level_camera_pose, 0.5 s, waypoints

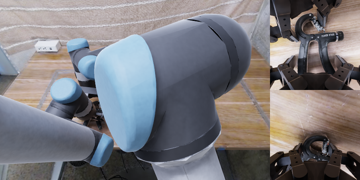R -191 604 471, 7 98 -20, 94 0 35, 56. L -186 610 402, 5 96 29, 99 0 -16, 85. Camera 632, -1 73 69, 100 1 0
R452651368507598480594500535056 L453653350505596529599500484085

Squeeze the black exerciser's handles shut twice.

R452649368507598480594500535016 L454652350
